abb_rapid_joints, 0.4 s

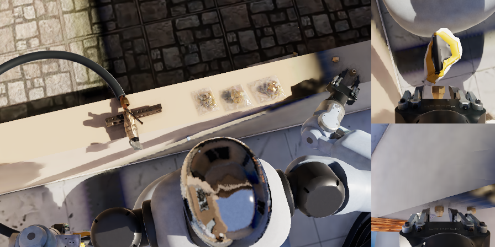R joints -110 22 30 125 -107 -26 -72, 304 -537 8, 58 -67 -47, 76 66 -1, 36. L joints 148 -58 -79 -133 40 -17 59, 18 430 -53, 0 -1 -100, -97 24 0, 49. Camera -1 67 1396, 19 -5 -98, -23 -97 0
T_ROB_R: MoveAbsJ [-110.5,21.9,29.6,125.3,-107.2,-26.3,-71.7], vmax, fine, tool0;
T_ROB_R: g_MoveTo 36.1;
T_ROB_L: MoveAbsJ [148.1,-57.7,-78.9,-132.8,40.4,-17.3,59.2], vmax, fine, tool0;
T_ROB_L: g_MoveTo 49.2;

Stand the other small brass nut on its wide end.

T_ROB_R: MoveAbsJ [-116.2,22.7,39.6,130.1,-103.2,-21.8,-73.1], vmax, fine, tool0;
T_ROB_R: g_MoveTo 37.2;
T_ROB_L: MoveAbsJ [151.0,-58.6,-87.5,-133.6,33.8,-20.8,61.9], vmax, fine, tool0;
T_ROB_L: g_MoveTo 49.8;
